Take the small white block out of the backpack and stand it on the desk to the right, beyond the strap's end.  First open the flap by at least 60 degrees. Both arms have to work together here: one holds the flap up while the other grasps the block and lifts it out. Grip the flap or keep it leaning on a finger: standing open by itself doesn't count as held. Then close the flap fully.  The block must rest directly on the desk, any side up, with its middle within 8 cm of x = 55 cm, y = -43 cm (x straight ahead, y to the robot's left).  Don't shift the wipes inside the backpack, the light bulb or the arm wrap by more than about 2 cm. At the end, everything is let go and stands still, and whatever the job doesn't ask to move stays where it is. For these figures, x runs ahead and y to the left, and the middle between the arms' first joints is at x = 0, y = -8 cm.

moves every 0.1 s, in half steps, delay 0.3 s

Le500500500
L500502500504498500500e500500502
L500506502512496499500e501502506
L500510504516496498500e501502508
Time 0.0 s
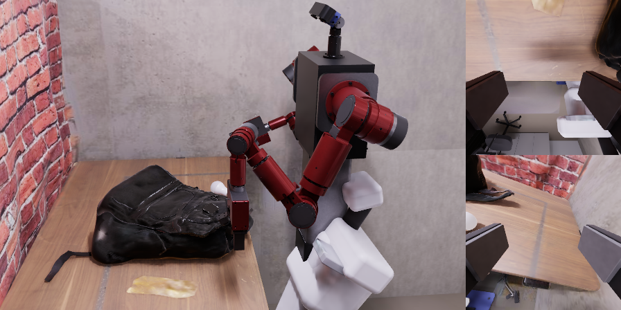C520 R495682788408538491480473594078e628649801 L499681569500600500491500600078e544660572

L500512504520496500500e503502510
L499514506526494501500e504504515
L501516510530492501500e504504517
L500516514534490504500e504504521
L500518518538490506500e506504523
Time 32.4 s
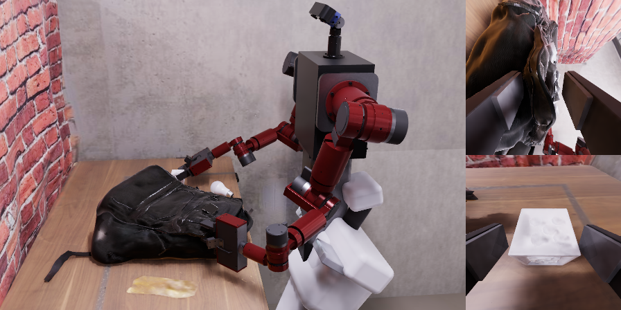C520 R438710762415552499499501600078e555674801 L474690601426502567498400501042e566670603

R512480501 L518500484
R514478501 L520500480
R508486501 L511500489
R508488501 L509500491
R512482501 L513498487
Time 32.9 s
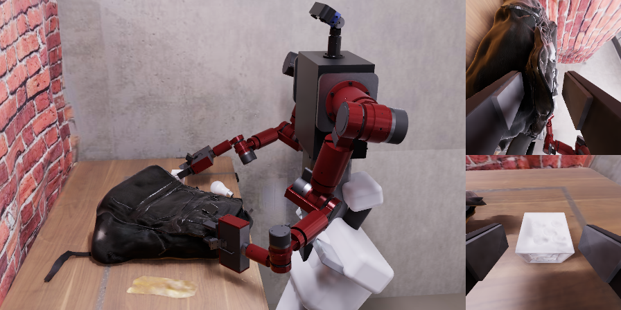C520 R440707762415552499499501600078e556674802 L476690599426501568499400501042e567671602

R512482499 L516498486
R510486499 L513498487
R512482499 L509490489
R514478501 L509482491
R514476500 L509478491
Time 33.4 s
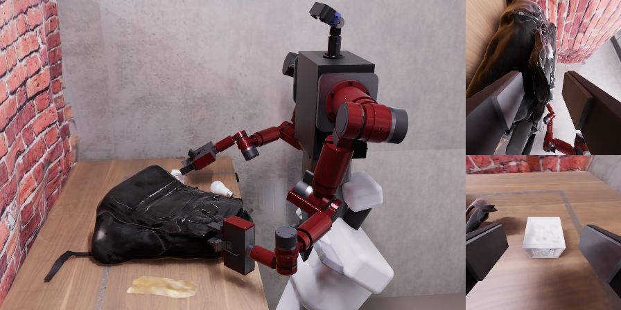C520 R442703762414552499499501600078e558674803 L480689596426501567499400501042e569671601

R508486499 L505486494
R508488499 L504486496
R512480501 L507480495
R514476501 L509476493
R508486501 L504486496
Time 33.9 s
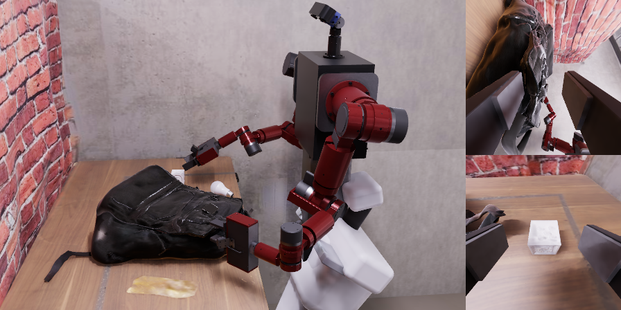C520 R445698762414552499499501600078e559674803 L482685593426502567499400501042e569672601

hold
hold
hold
hold
hold
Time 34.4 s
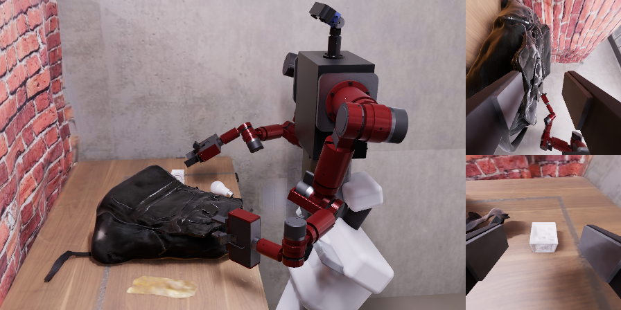C520 R447695763414552498499502600078e560674804 L483682592426502567499400501042e570671601

hold
hold
hold
hold
hold
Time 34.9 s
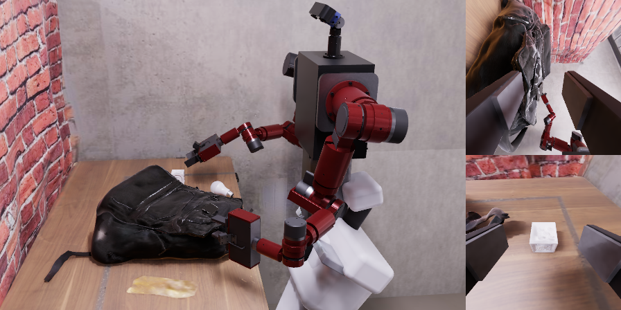C520 R447695763414552498499501600078e560674804 L483682592426502567499400501042e570671601

hold
hold
hold
hold
hold
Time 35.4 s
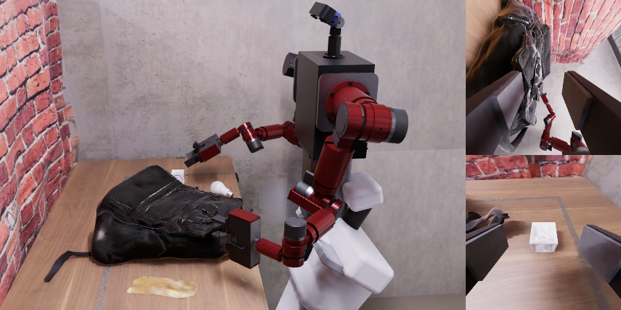C520 R447695763414552499499501600078e560674804 L483682592426502567499400501042e570671601

done
